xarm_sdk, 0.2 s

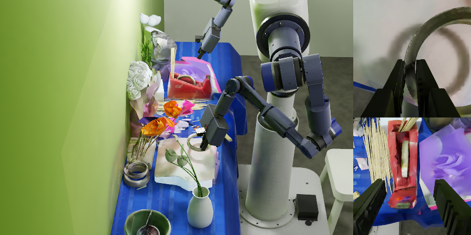R 270 -360 214, 43 -1 -90, 0 -100 1, 40. L 236 128 105, 34 11 -93, 29 -96 -1, 9. Camera 221 1793 1552, 5 -78 -62, -100 -7 0
right.set_servo_cartesian([269.8, -360.2, 213.8, 179.4, -25.6, 0.0])
right.set_gripper_position(410)
left.set_servo_cartesian([236.4, 127.8, 104.6, -179.6, -21.0, 16.8])
left.set_gripper_position(91)

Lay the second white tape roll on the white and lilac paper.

right.set_servo_cartesian([269.1, -356.2, 213.2, 179.8, -25.6, 0.2])
right.set_gripper_position(414)
left.set_servo_cartesian([236.7, 126.9, 84.0, -179.8, -20.0, 19.4])
left.set_gripper_position(0)
